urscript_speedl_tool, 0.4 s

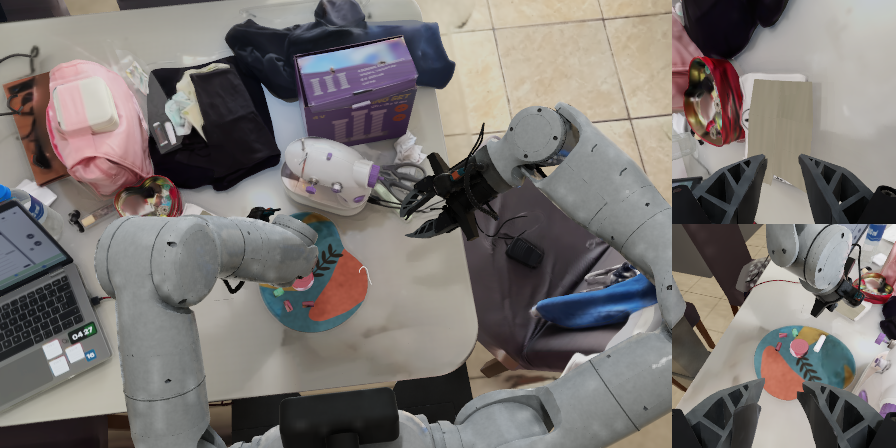R 107 970 332, -71 65 -28, -36 0 93, 30. L -253 1157 355, -61 75 28, 68 67 -30, 24. Camera 1214, -2 95 32, 100 2 0

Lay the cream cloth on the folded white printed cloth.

speedl(in_tool([0.000, 0.000, 0.000, 0.00, 0.00, 0.00]), a=5) # right
rq_move(158) # right
speedl(in_tool([-0.006, -0.063, -0.051, -0.46, 0.05, -0.13]), a=5) # left
rq_move(174) # left
